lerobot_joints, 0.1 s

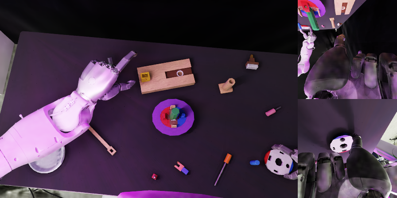R joints 121 -67 -90 83 -91 -39 29, 309 -425 13, -6 16 -99, -92 -38 0, 87, tips -61 -47 200, -60 -153 199, -24 -78 97, -4 -79 90, 16 -86 80. L joints 76 -62 -9 101 -113 -43 -15, 518 138 226, 61 -54 -58, 69 -1 73, 79, tips -55 57 197, -55 150 197, -24 82 99, -5 83 92, 16 87 82. Camera 238 50 953, 26 3 -97, 11 -99 0
{"right_j1.pos": 121.5, "right_j2.pos": -67.1, "right_j3.pos": -90.0, "right_j4.pos": 82.7, "right_j5.pos": -91.1, "right_j6.pos": -38.7, "right_j7.pos": 28.9, "right_grip.pos": 92, "right_thumb_x.pos": -61.0, "right_thumb_y.pos": -47.0, "right_thumb_z.pos": 199.7, "right_index_x.pos": -59.8, "right_index_y.pos": -153.5, "right_index_z.pos": 198.8, "right_middle_x.pos": -24.5, "right_middle_y.pos": -78.1, "right_middle_z.pos": 96.7, "right_ring_x.pos": -3.5, "right_ring_y.pos": -79.3, "right_ring_z.pos": 90.3, "right_little_x.pos": 15.7, "right_little_y.pos": -86.0, "right_little_z.pos": 80.0, "left_j1.pos": 75.7, "left_j2.pos": -62.2, "left_j3.pos": -8.5, "left_j4.pos": 100.6, "left_j5.pos": -113.4, "left_j6.pos": -42.8, "left_j7.pos": -14.7, "left_grip.pos": 81, "left_thumb_x.pos": -54.6, "left_thumb_y.pos": 57.2, "left_thumb_z.pos": 197.3, "left_index_x.pos": -54.9, "left_index_y.pos": 150.2, "left_index_z.pos": 196.8, "left_middle_x.pos": -24.4, "left_middle_y.pos": 81.6, "left_middle_z.pos": 99.0, "left_ring_x.pos": -4.6, "left_ring_y.pos": 82.8, "left_ring_z.pos": 92.3, "left_little_x.pos": 15.7, "left_little_y.pos": 87.2, "left_little_z.pos": 81.8}

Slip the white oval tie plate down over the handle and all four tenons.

{"right_j1.pos": 126.7, "right_j2.pos": -67.9, "right_j3.pos": -93.2, "right_j4.pos": 84.4, "right_j5.pos": -92.0, "right_j6.pos": -37.1, "right_j7.pos": 29.3, "right_grip.pos": 46, "right_thumb_x.pos": -61.0, "right_thumb_y.pos": -46.9, "right_thumb_z.pos": 199.7, "right_index_x.pos": -59.8, "right_index_y.pos": -153.5, "right_index_z.pos": 198.8, "right_middle_x.pos": -24.5, "right_middle_y.pos": -78.1, "right_middle_z.pos": 96.7, "right_ring_x.pos": -3.5, "right_ring_y.pos": -79.3, "right_ring_z.pos": 90.3, "right_little_x.pos": 15.6, "right_little_y.pos": -86.0, "right_little_z.pos": 80.0, "left_j1.pos": 75.7, "left_j2.pos": -62.2, "left_j3.pos": -8.5, "left_j4.pos": 100.6, "left_j5.pos": -113.4, "left_j6.pos": -42.8, "left_j7.pos": -14.7, "left_grip.pos": 83, "left_thumb_x.pos": -54.6, "left_thumb_y.pos": 57.4, "left_thumb_z.pos": 197.4, "left_index_x.pos": -54.6, "left_index_y.pos": 149.5, "left_index_z.pos": 196.9, "left_middle_x.pos": -24.4, "left_middle_y.pos": 81.7, "left_middle_z.pos": 98.9, "left_ring_x.pos": -4.7, "left_ring_y.pos": 82.8, "left_ring_z.pos": 92.3, "left_little_x.pos": 15.7, "left_little_y.pos": 87.2, "left_little_z.pos": 81.8}
